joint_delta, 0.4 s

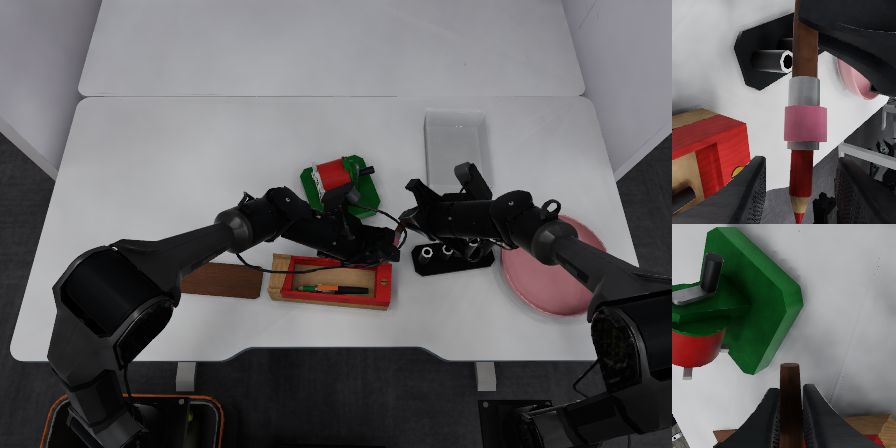R joints 13 98 -48 64 30 -4, 346 -133 117, 35 55 -76, -48 -59 -65, 12. L joints -36 114 -69 -72 41 24, 270 -83 133, -5 -76 -65, -12 -64 76, 37. Camera -4 -4 876, 41 0 -91, 0 -100 0

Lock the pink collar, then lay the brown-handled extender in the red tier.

R485532430351583807488 L490468529427408465501
